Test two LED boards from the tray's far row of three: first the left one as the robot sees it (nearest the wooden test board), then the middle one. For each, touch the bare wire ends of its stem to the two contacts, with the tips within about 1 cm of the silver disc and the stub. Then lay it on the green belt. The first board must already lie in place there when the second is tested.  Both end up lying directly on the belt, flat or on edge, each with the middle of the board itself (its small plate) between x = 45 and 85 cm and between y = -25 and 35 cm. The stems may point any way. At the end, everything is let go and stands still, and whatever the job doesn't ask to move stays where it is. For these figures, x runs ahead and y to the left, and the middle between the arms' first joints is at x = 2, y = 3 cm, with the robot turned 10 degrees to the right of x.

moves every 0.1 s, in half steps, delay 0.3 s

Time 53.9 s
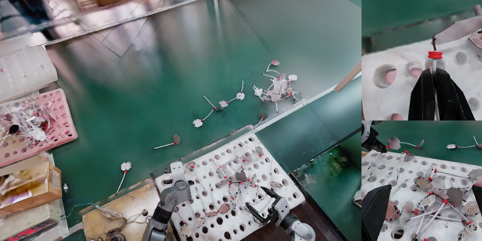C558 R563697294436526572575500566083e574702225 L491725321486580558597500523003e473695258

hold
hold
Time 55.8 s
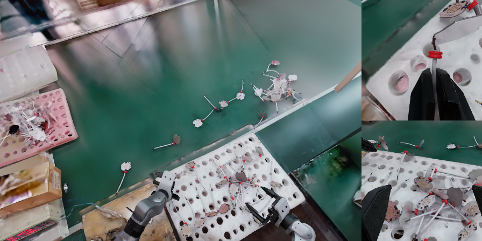C558 R563697294436526572575500566083e574702224 L488722313532570564591495459003e450692248

L484496465511544494498
L485498468510544496498
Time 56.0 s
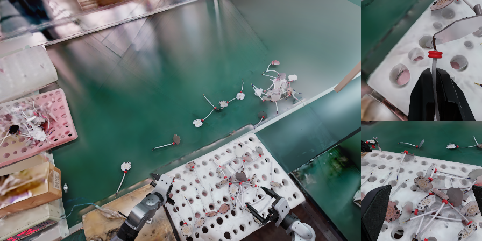C558 R563697294436526572575500566083e574702224 L486722309542568561585495447003e445690244

L482500471512542496498
L477504473512542498498
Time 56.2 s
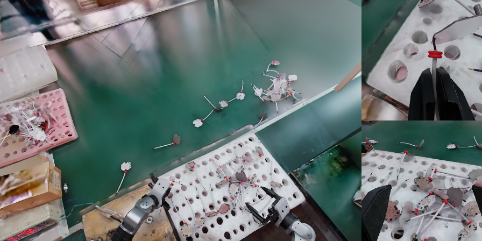C558 R563697294436526572575500566083e574702224 L485721306551565556577495436003e442688241

L475516481507528499498
L475524492504516500498e504518491
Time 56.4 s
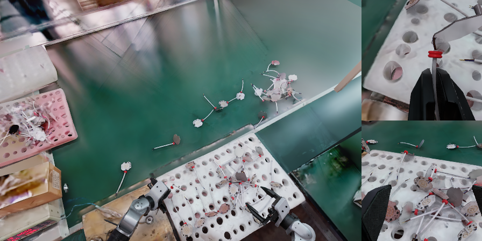C558 R563697294436526572575500566083e574702224 L485721303560562551567496426003e440686239

L477528497e508522492
L480522501503502499498
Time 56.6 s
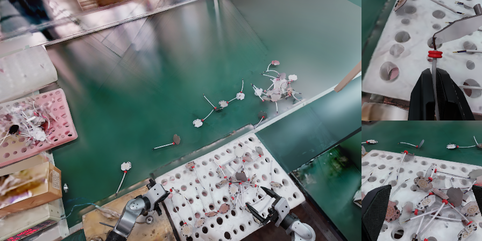C558 R563697294436526572575500566083e574702224 L484721301567559545557498418003e439686237

L479514504
L483514504
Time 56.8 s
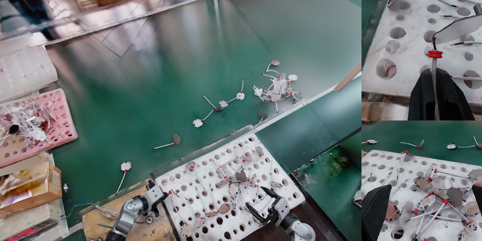C558 R563697294436526572575500566083e574702224 L483723300570559541552498415003e439687237

L485514505
L488516504
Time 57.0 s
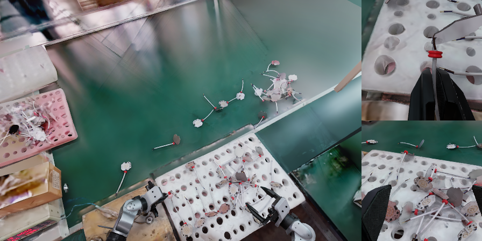C558 R563697294436526572575500566083e574702224 L482725299570558541551499414003e440689237

L488518502
L489518500
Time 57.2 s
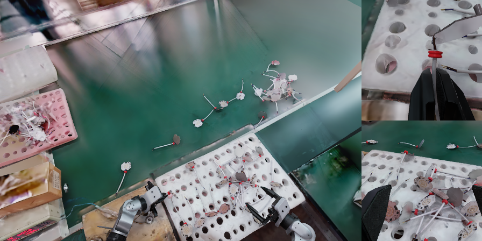C558 R563697294436526572575500566083e574702224 L481726300571558541551499414003e440689237

L487516499
L487512499
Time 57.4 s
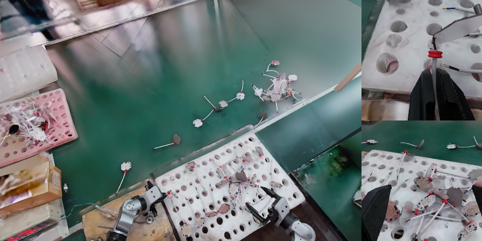C558 R563697294436526572575500566083e574702224 L481726300571557542551500414003e441690237

L488512497
L488512497
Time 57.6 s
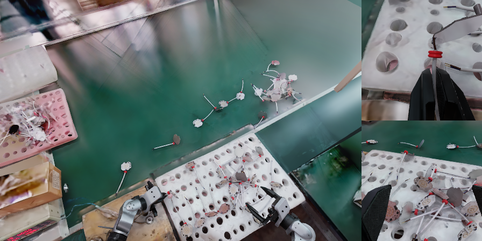C558 R563697294436526572575500566083e574702224 L481727300571557542551500414003e441690237

L488510497
L490510498
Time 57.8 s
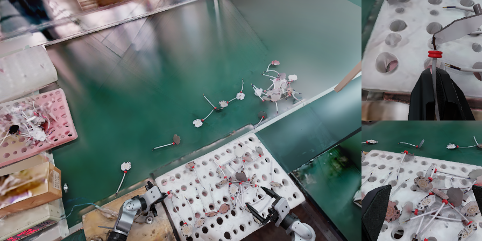C558 R563697294436526572575500566083e574702224 L481727300571557541550500414003e441690237

L492506499
L494502500
